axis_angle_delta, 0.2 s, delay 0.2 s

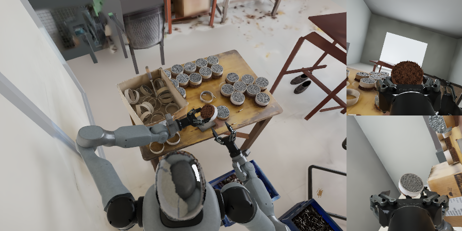R 419 -253 172, 78 44 45, 16 55 -82, 101. L 484 -209 198, 30 -95 5, -92 -28 26, 81. Camera -108 15 1159, 53 -3 -85, -9 -100 -3

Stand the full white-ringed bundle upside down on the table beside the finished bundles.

right position: 0.3 1.3 -0.2; rotation: 0.96 0.21 0.19 11.9
left position: -0.4 -0.1 1.0; rotation: -0.93 -0.22 -0.29 1.7; gripper: 6.2
